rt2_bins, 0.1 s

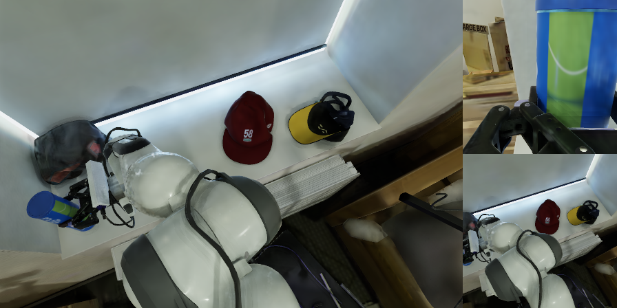R 654 212 141, 31 95 -10, 94 -32 -11, 70. Camera 224 -66 900, 30 -26 -92, -66 -75 0

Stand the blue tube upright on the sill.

0 128 127 121 127 128 128 166
